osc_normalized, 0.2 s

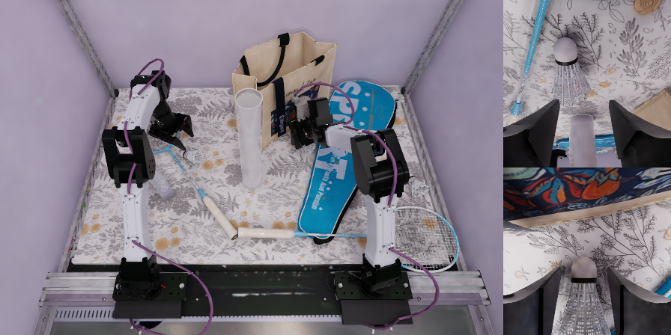R 507 -144 21, 62 33 -71, 47 -88 -1, 51. L 455 246 79, 0 -13 -99, 90 -44 6, 52. Camera -178 9 961, 51 1 -86, 0 -100 -2

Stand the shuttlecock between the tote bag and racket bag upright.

[0.000, 0.000, 0.000, 0.000, 0.000, 0.000, -0.21, -0.004, 0.004, -0.006, -0.003, 0.004, 0.003, -0.25]
